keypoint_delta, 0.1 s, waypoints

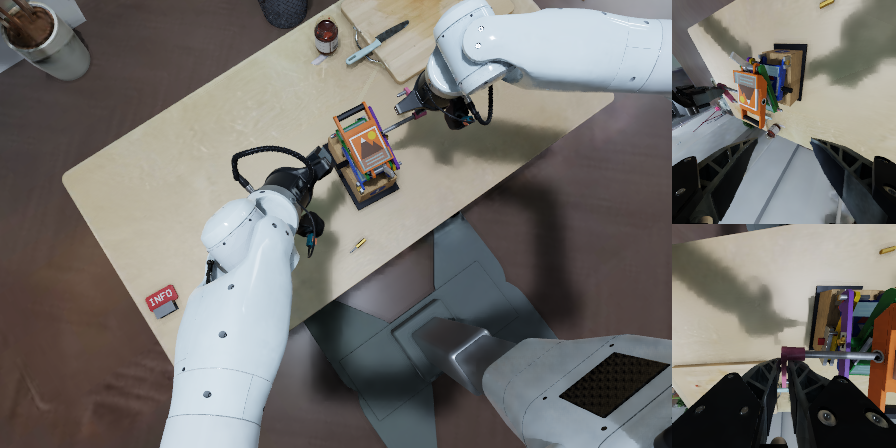R 159 719 355, -7 98 16, -88 1 -48, 5. L -53 661 215, 20 74 64, -76 53 -38, 64. Camera 903, 0 99 17, 100 0 0

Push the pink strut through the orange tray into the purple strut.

R491500495497500498507500503 L500500499503498502496503498
